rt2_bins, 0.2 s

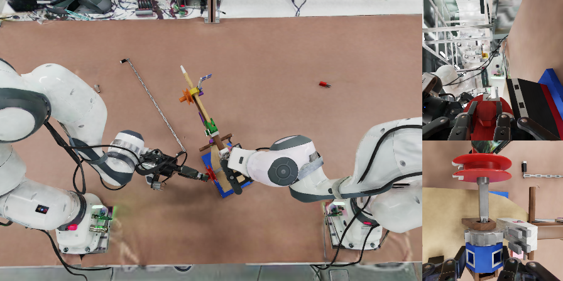R 161 -74 145, 33 22 -92, 81 44 40, 46. L 99 46 141, -31 -95 -9, 10 6 -99, 24. Camera -85 18 1042, 34 0 -94, -1 -100 -1

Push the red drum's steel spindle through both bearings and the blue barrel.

0 128 128 128 128 128 128 238 130 124 128 128 128 128 255
